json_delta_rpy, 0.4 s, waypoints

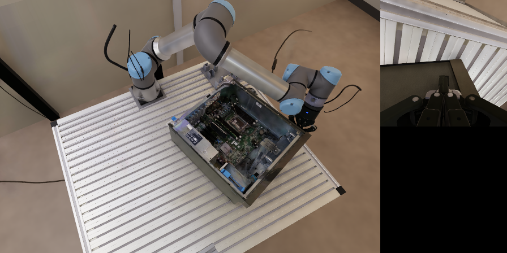R 626 499 84, 26 -30 -92, 94 29 17, 0. Camera 769 -145 997, -41 22 -89, 48 88 0

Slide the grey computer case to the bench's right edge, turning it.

{"arm": {"position": {"x": 24.4, "y": -20.9, "z": 0.9}, "rotation": {"roll": 0.4, "pitch": -0.6, "yaw": -1.9}}}
